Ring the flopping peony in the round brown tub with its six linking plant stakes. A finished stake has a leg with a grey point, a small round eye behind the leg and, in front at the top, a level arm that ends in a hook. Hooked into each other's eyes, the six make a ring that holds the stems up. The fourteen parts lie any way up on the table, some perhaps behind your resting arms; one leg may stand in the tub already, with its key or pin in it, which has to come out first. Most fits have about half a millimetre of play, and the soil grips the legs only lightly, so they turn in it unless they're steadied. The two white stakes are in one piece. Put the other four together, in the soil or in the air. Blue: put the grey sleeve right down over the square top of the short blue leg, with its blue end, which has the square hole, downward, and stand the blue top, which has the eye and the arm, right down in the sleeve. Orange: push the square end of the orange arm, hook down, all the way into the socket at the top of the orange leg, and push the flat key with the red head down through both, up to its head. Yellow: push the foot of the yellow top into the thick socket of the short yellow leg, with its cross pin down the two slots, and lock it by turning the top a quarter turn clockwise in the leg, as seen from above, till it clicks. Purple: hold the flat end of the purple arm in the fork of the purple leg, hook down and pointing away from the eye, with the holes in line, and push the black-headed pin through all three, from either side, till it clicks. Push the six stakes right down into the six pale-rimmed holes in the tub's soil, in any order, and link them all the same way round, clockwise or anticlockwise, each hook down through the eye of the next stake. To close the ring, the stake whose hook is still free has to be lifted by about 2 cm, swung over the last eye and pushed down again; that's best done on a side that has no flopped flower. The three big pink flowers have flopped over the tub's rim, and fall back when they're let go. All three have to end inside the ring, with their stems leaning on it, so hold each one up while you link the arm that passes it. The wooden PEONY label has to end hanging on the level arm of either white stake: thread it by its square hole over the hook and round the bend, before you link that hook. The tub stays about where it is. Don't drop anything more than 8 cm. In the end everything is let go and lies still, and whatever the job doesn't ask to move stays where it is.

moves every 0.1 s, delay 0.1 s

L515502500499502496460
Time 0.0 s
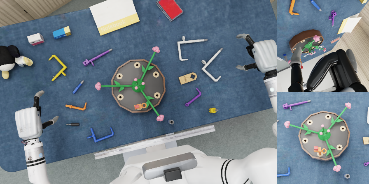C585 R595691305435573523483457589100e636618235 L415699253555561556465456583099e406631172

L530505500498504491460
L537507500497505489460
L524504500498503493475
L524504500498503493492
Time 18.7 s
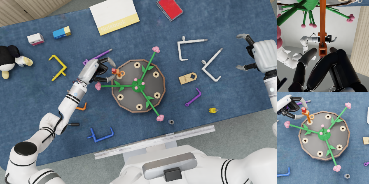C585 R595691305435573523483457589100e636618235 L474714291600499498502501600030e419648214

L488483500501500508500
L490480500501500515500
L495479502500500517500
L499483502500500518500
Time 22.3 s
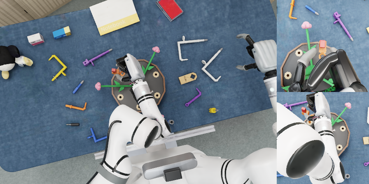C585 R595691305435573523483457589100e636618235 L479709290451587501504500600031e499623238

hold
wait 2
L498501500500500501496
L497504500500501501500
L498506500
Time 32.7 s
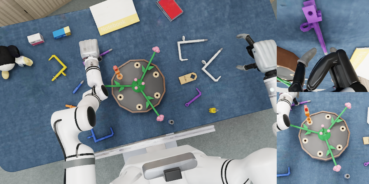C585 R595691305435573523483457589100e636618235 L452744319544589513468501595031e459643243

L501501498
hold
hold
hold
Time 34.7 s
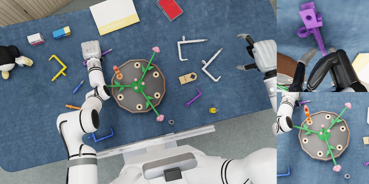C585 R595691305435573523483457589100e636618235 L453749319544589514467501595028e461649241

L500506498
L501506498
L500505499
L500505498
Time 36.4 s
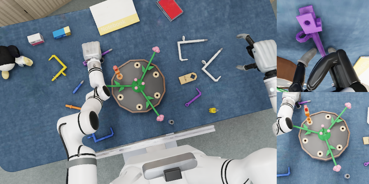C585 R595691305435573523483457589100e636618235 L453752319544589513468502595026e459652239

hold
hold
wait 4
L501501499499500500476
L501501499499500500476
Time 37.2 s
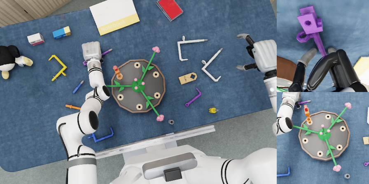C585 R595691305435573523483457589100e636618235 L453752318544589512468503595018e459652239

L500499501500500500495
L499499501500500500495
L499499501500500501495
L499499500
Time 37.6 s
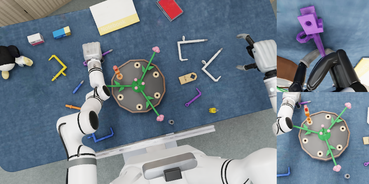C585 R595691305435573523483457589100e636618235 L453753318545589512469503595011e459652239

L500500500
hold
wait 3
L500487500
L500475500
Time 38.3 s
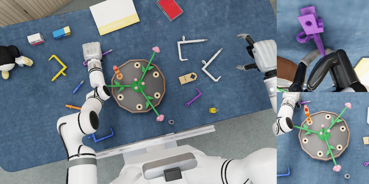C585 R595691305435573523483457589100e636618235 L454752317544589511469504595011e460650240

L498466505500499506495
L498467505498500512495
L502471502496500514495
L500472502495499515495
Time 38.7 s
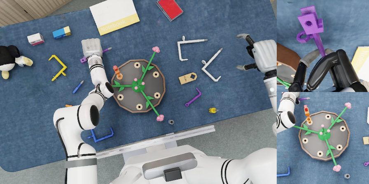C585 R595691305435573523483457589100e636618235 L453741318533594508469503595011e463638244

L501483502498499508495
L502494501
L499501498
hold
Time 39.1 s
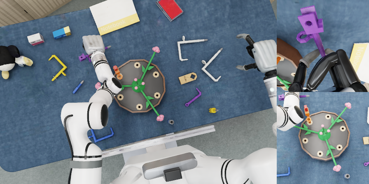C585 R595691305435573523483457589100e636618235 L453735318523597505468503595011e469633245

hold
hold
R500500500500500500460 L499491504497506504495
R500500500500500500460 L498482508495512509495
R500500500500500500461 L499477512495515510495
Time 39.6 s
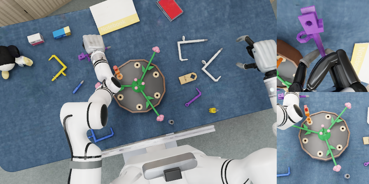C585 R595691305435573523483457589069e636618235 L453733319519598501474504596011e469631246

R500500500500500500478 L499479510494515509495
R500500500500500500493 L499479509494515510495
L499478510494515510495
L501480507495515510495
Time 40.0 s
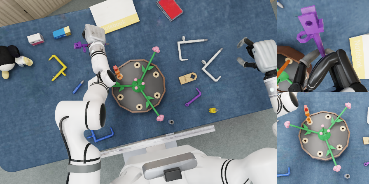C585 R595691305435573523483457589036e636618235 L452724323503599490494510599011e469623246

L502480505496515510495
L504482500496516510495
L505482498498516509495
L507483496499516509495
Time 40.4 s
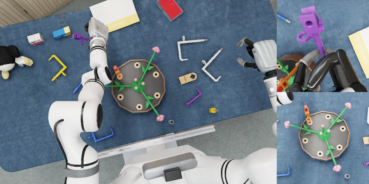C585 R595691305435573523483457589036e636618235 L453716324486598485514517598011e468616245

L508483495500516510495
L510483492501517509495
L512484491501517509495
L513485491502517509495
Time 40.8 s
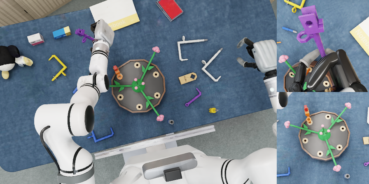C585 R595691305435573523483457589036e636618235 L456710321469595490535521592011e465609244

L516485491503517509495
R487494504497498502500 L518487492504514508495
R473489508495495503500 L519489493504511507495
R468486509495494503500 L517492494504510506495
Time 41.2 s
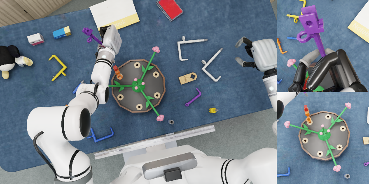C585 R592689305434572520482460590036e635616236 L463705317457590502551523583011e465604242

R469487508494495503500 L521493494505510506495
R469487509494495504500 L525494493506510507495
R470486509494494504500 L527496492506509506495
R470487508494494503500 L526496493507508506495
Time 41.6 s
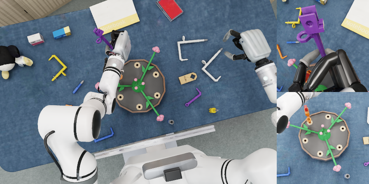C585 R579684309429570508478466591035e630608241 L472702315450585515560522577011e471604242

R468487509494494503500 L528496493507509506495
R469488508494495503500 L528496492506509506495
R469488506494495502500 L527496492506509506495
R466488504494494503500 L528496492507509506495
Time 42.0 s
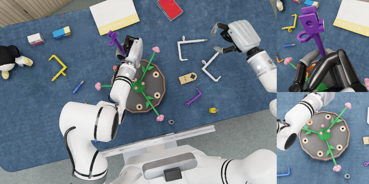C585 R567679312425566496472473592035e625601244 L483700312445578530568520571011e479607242

R467488503494494503500 L526496492507508506495
R469490500494495503500 L527496492506508506495
R467491498493495503500 L528496492507509506495e515510498
R467492497493495503500 L527496492506509505495e513511498
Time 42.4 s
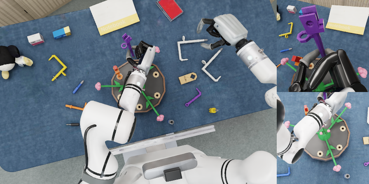C585 R553675313423562485466480592035e621596246 L494698309443569545574520564011e488611241

R468492495494495502500 L527497492506509505495
R467493493493496502500 L529495493507510506495
R468494492493496503500 L527497492506509506495
R468494490493495503500 L527496493506508506495
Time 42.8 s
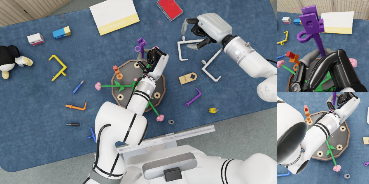C585 R540672310422557474461488591035e616593249 L505696306444559558581522555011e494615240

R468496490493496502500 L528496493507508506495
R469495491494496502500 L526496493506508505495
R481498494496497501500 L516498495503505503495
R486498495497498501500 L506499498
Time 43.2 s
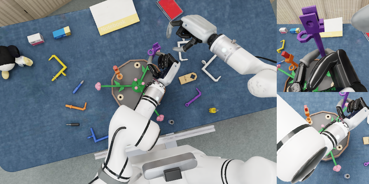C585 R528670307422552465456495590035e611591252 L515695304447550569584524548011e500618237

R485498495496498501500
R484498495496498501500
R487498496497498501500
R490499496
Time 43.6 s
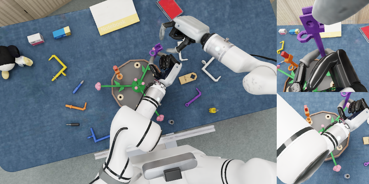C585 R522669305422549460454498589035e609591253 L515695303447549569585524548011e501619237

R492500497499499501500
R492500497498499501500
R492499498
R492498498498499501500
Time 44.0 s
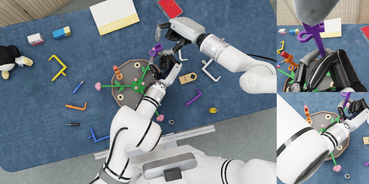C585 R519668304422547458452500588035e607591254 L515695303447549569585524548011e501619237

R494499498
R497500499
hold
hold
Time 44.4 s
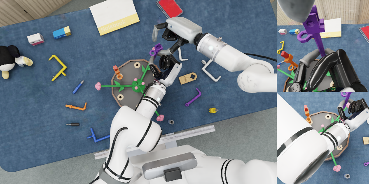C585 R517668303422546457452501588035e606591255 L515695303447549569585524548011e501619237

hold
R501504500
R501507499
R501505500
R501504500500499501500
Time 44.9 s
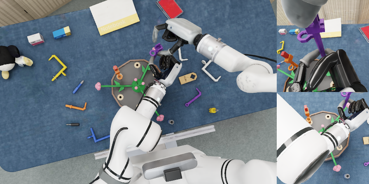C585 R517669303423546457452501588035e606592255 L515695303447549569585524548011e501619237

R501506500
R501505499
R500504499
R500506500
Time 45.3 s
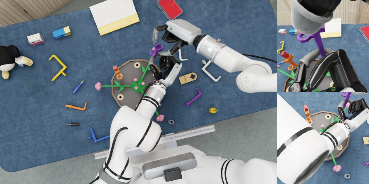C585 R517671303423545456451501587035e607594256 L515695303447549569585524548011e501619237

R500505500
R500505500
R500506501
R501505500
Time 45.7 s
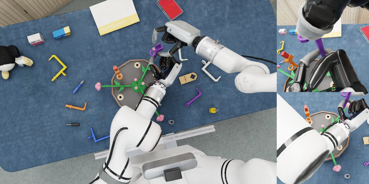C585 R517674303423545456451501587035e607595257 L515695303447549569585524548011e501619237

R501503501
R500504501
R500504500
R500503500
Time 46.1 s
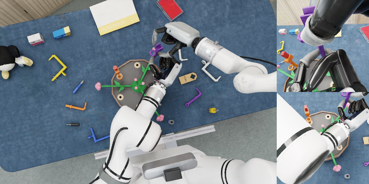C585 R517675303423545456451501587035e607597258 L515695303447549569585524548011e501619237

hold
hold
hold
hold
R501500501500500500467
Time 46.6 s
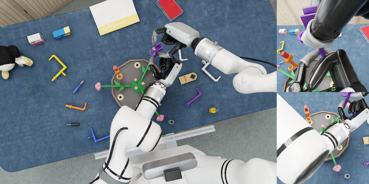C585 R517676303423545456451501587035e607597259 L515695303447549569585524548011e501619237

R501500500500500500467
R500500500500500500486
R500500500500500500486
R500500500500500500486
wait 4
L500500500500500500523
L500500500500500500523
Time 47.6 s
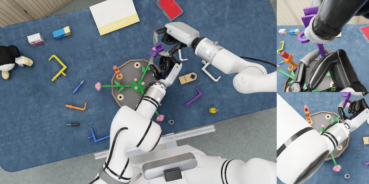C585 R517676303423546456451501587019e607597259 L516695303447549569585524548011e501619237

L500500500500500500512
L500500500500500500505
hold
hold
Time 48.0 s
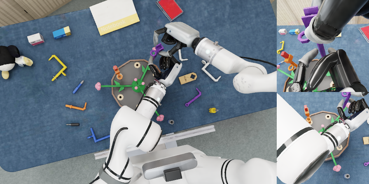C585 R517676303423546456451500587019e607597259 L516695303447549569585524548022e501618237

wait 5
L501488492499502500500
L502475483498503501500
L504469482499504501500
L496475484496509502500
L486480485493514503500
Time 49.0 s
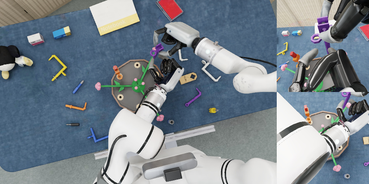C585 R517676303423545456451501587019e607597259 L516686297450551571587527542022e500608235

L479482487492516504500
L479484486492516504500
L475484485492515503500
L472485483491515502500
